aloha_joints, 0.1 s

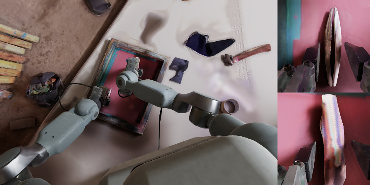R joints -37 88 -26 51 79 -2 61, 517 -76 19, 43 -26 -87, -51 -86 1, 50. L joints 29 -50 56 -78 -62 27 -12, 414 128 19, 32 -25 -91, -63 -78 0, 34. Camera 129 35 1206, 21 -7 -98, -32 -95 0
[0.503, -0.874, 0.980, -1.369, -1.076, 0.464, -0.211, 0.33, -0.639, 1.539, -0.447, 0.893, 1.374, -0.028, 1.073, 0.49]

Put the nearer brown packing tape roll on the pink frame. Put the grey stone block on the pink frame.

[0.496, -0.857, 0.975, -1.406, -1.087, 0.484, -0.224, 0.34, -0.643, 1.524, -0.444, 0.944, 1.378, -0.042, 1.108, 0.49]
